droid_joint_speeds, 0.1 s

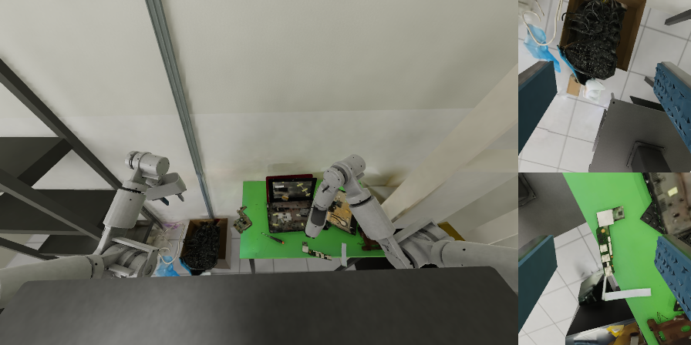R joints -62 87 62 -97 17 120 -32, 361 -206 248, 1 -1 -100, 91 -42 1, 58. L joints -117 -97 105 -88 4 106 -31, 508 386 249, 17 4 -98, 27 -96 1, 58. Torso joints 425. Base. Camera 60 0 931, 66 -1 -75, -3 -100 -1

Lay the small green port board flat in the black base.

[-0.05, 0.00, 0.00, 0.03, -0.02, -0.10, 0.00, 0.38, 0.04, 0.00, 0.00, 0.00, 0.00, -0.10, 0.00, 0.38, -0.043, 0.000, 0.000, 0.00]
